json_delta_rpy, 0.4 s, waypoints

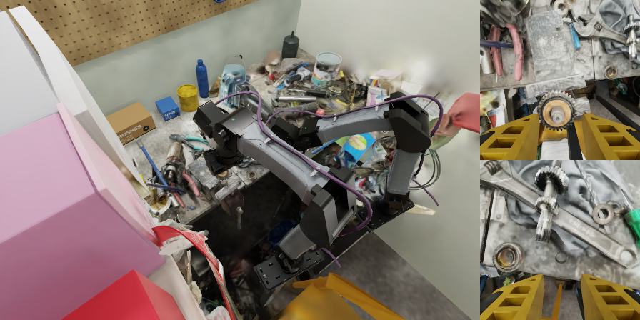R 343 70 63, 45 18 -88, 32 -95 -3, 29. L 294 282 218, 32 3 -95, 9 -100 0, 34. Camera -105 425 827, 52 -27 -81, -45 -89 0

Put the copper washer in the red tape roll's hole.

{"right": {"position": {"x": 7.5, "y": 0.8, "z": -18.4}, "rotation": {"roll": -0.6, "pitch": -1.0, "yaw": -0.9}, "grip": 0.30}, "left": {"grip": 0.35}}
